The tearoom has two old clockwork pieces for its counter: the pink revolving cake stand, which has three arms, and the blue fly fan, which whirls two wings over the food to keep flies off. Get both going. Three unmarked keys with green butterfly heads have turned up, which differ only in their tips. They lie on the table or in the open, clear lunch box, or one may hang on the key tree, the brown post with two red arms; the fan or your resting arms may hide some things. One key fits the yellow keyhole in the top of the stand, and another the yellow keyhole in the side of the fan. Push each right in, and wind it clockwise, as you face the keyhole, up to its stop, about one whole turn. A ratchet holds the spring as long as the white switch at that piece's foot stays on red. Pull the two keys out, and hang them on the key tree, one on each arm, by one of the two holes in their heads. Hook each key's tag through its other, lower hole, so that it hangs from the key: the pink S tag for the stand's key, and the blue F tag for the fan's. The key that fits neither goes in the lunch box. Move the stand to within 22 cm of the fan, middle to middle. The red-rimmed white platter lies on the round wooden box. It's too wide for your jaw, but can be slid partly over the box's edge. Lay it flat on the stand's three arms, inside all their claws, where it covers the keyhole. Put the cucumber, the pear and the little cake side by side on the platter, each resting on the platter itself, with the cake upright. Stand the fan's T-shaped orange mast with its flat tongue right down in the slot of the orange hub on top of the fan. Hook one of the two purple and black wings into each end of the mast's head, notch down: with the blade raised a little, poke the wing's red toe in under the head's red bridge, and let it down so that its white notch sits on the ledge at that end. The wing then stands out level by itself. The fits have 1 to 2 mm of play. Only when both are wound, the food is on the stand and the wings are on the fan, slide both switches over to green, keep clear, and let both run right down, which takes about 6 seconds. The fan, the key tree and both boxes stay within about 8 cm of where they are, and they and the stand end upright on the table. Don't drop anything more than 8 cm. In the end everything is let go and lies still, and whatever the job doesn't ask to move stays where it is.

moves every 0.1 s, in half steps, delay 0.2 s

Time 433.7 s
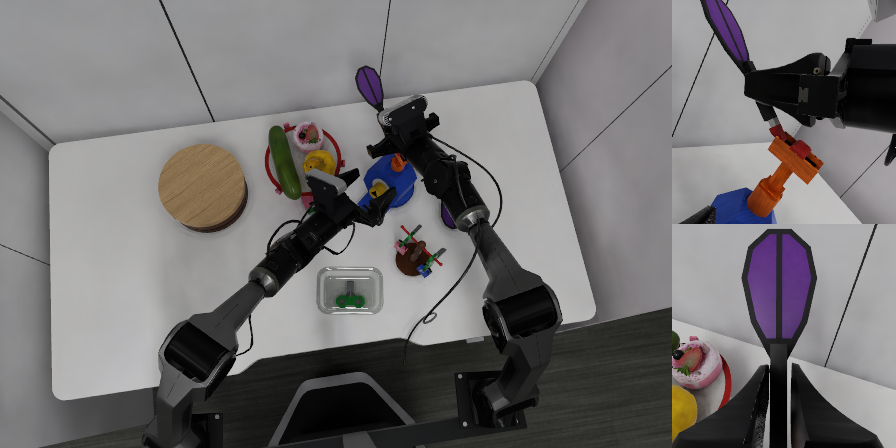C574 R519757375459550576588498548010 L517762343569528567571455446090

R504508495
R505508491
R507510487494500499491
R509510485494500499491
R508510484494500499491
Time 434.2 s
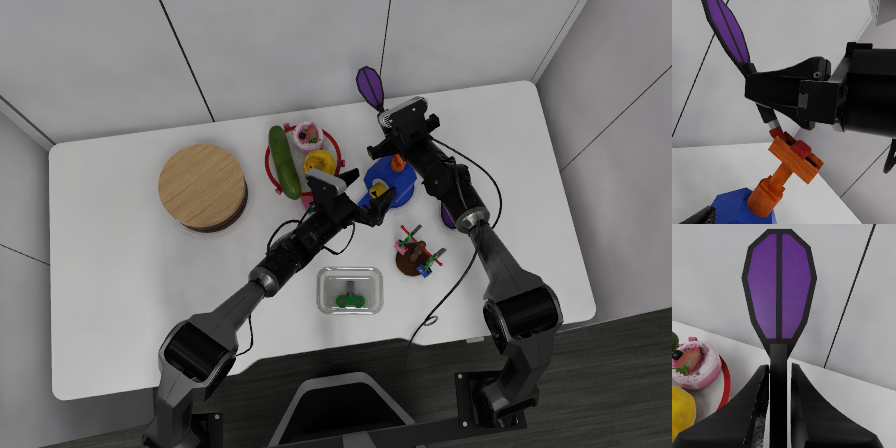C574 R519757375460549577588497548010 L517762343569528567571455446090

R507510487493498498491
R507510490493498498491
R504510492492498499491
R504510492492500499491
R502510493492500499491
